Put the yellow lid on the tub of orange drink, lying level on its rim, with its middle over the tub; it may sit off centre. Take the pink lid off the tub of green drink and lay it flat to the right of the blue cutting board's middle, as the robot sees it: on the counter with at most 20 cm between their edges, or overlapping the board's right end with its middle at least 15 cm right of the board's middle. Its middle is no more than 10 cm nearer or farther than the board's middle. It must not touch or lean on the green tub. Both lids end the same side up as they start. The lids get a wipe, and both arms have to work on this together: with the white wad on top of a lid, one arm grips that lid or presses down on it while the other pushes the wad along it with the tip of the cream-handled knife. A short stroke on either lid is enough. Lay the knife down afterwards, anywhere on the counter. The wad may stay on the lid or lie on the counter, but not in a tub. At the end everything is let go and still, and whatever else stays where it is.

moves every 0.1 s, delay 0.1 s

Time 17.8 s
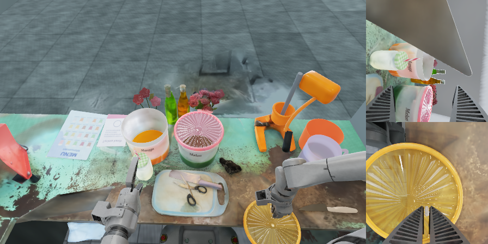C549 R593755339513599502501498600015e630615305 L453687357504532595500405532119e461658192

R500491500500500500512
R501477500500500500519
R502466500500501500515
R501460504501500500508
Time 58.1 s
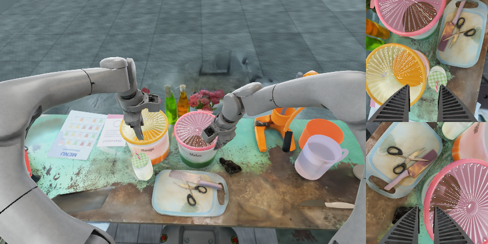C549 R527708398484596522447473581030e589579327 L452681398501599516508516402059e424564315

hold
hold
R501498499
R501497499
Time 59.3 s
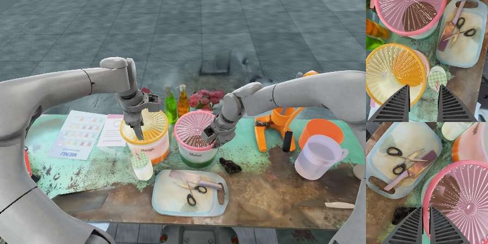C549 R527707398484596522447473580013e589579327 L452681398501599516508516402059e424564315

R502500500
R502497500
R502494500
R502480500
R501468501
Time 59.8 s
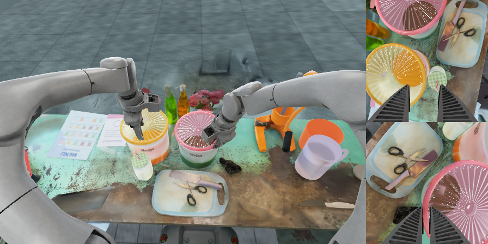C549 R528706398485596521447474581013e589578326 L452681398501599516508516402059e424564315

R498476502
R496489503
R496496501
R496497501
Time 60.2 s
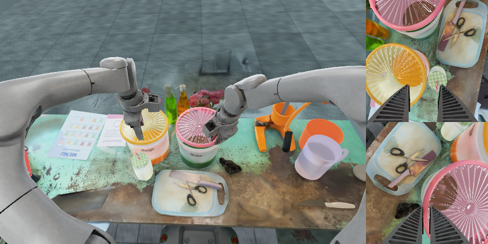C549 R528700398485597522447474581013e590575324 L452681398501599516508516402059e424564315

R496497501
R496497501
R498497501
R499498501
hold
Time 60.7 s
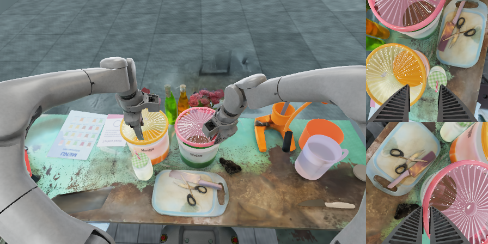C549 R528699398485596522447474581013e590575324 L452681398501599516508516402059e424564315

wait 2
R501500500500502501490e502499499
R506500499500506503490e508497495
R516502497501512505490e515493490
R526503494502518507490e522489484
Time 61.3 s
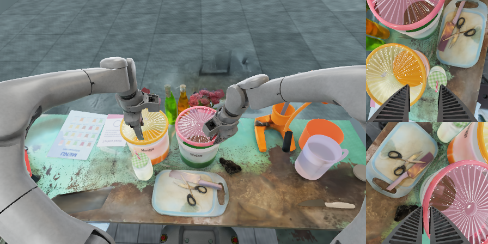C549 R528699397482596523453471583013e592574322 L452681398501599516508516402059e424564315

R535504489502523507490e527488479
R544505483502526507490e531488475
R553508474501528505490e534490471
R558511462500528503490e534492469
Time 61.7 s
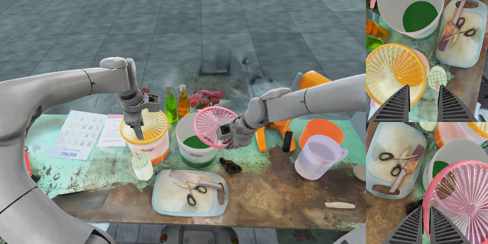C549 R540701393481593531481466592013e601570315 L452681398501599516508516402059e424564315

R560514450499527501490e533494468
R556514440498525499490e531497468
R550514434497521497490e528501470
R542512433496516496490e524503473
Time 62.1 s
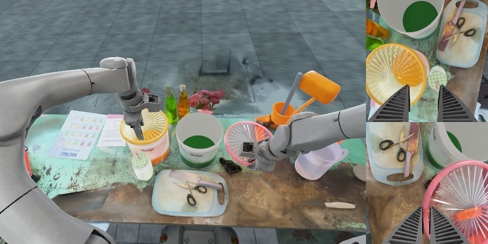C549 R566708370494593535522467592013e615568301 L452681398501599516508516402059e424564315

R532510437495512496490e520504477
R522506450496508497490e514504483
R513504469497504498490e508503490
R505501487e503501497
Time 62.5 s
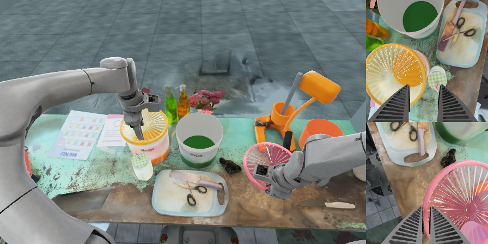C549 R576712347503595530535471589013e621569293 L452681398501599516508516402059e424564315

R503501495
R503501497
R503501497
R503501497
R503501497
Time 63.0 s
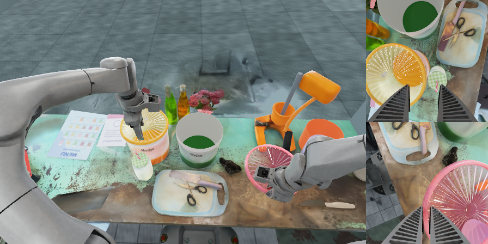C549 R577712346504596529535471589013e622569292 L452681398501599516508516402059e424564315

R501501499
hold
R500503500500501500490e498501505
R499512501499503500490e494503514
R495524504498505500490e487508528
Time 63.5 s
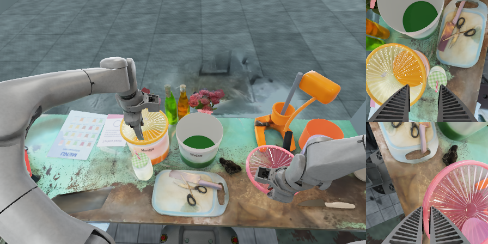C549 R578712345505595529536471589013e622569292 L452681398501599516508516402059e424564315

R493536505498507500490e482515540
R492547503497509500490e478523547
R489555499497509500490e474532551
R488560496497509499490e471540551
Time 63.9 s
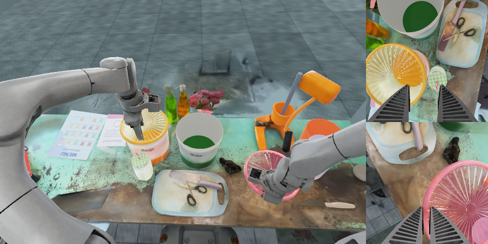C549 R575726349508596527547472584013e615577308 L452681398501599516508516402059e424564315

R487562490497509498490e470547547
R486559486498509498490e472550540
R487553482498508498490e475547531
R489542482498506498490e480539522
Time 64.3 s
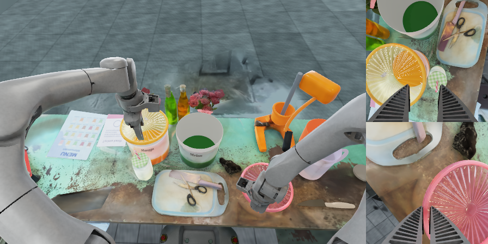C549 R571748347514596524557472577013e605592325 L452681398501599516508516402059e424564315

R492527486498503499490e488526512
R495512493e495512505
R497504498
R497502500
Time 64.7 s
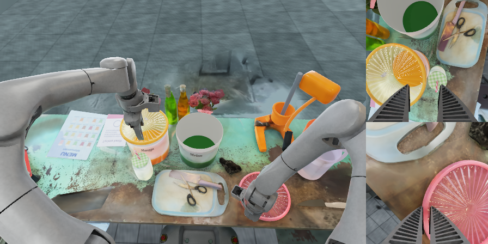C549 R569757343517596521559473576013e601602330 L452681398501599516508516402059e424564315

R497501500
R497501500
R497501500
R498501500
hold
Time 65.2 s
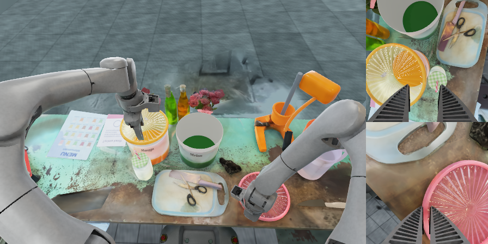C549 R568757343517596521560473576013e601602330 L452681398501599516508516402059e424564315

hold
hold
R500500500500500501514
R499499500500500501512
R500493499500500500513
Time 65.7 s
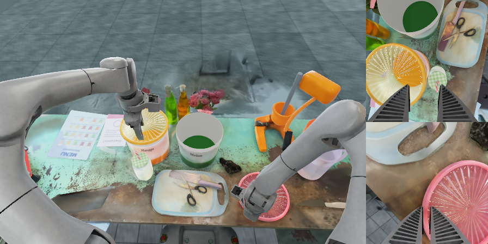C549 R568757343516596521560473575014e601602330 L452681398501599516508516402059e424564315

R499487499e510495494
R500471501500500500519e514483489
R503459501500500500518
R501451503501500500527
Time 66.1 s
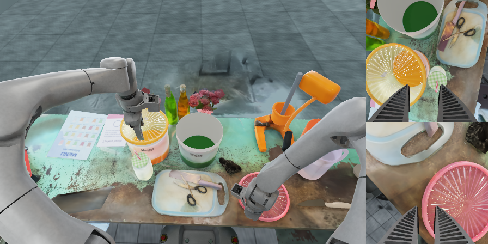C549 R568750342516596521560474576037e604598328 L452681398501599516508516402059e424564315

R501448503501500500519
R501468504501500500510
R500487504
R500497500
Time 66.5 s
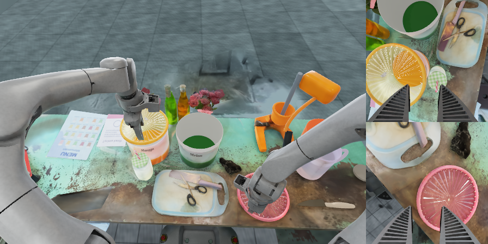C549 R568735343516596522560473575059e606586322 L452681398501599516508516402059e424564315

Re505502498
Re505502498
hold
hold
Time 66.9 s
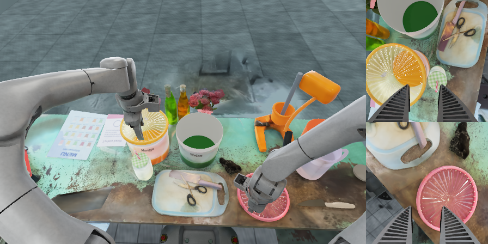C549 R568735343516596522560473575059e607586321 L452681398501599516508516402059e424564315

hold
hold
hold
hold
hold
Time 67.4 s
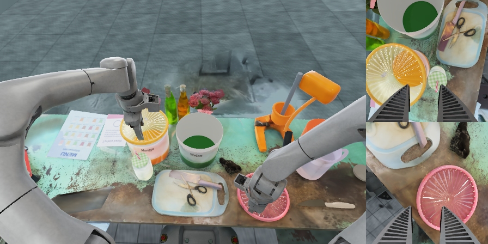C549 R568735343516596522560473575059e607586321 L452681398501599516508516402059e424564315

hold
hold
hold
hold
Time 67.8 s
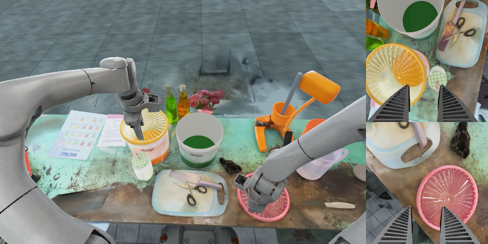C549 R568735343516596522560473575059e607586321 L452681398501599516508516402059e424564315

hold
hold
hold
hold
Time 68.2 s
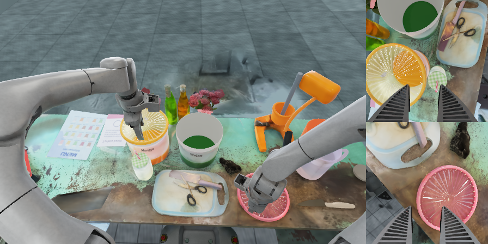C549 R568735343516596522560473575059e607586321 L452681398501599516508516402059e424564315

done
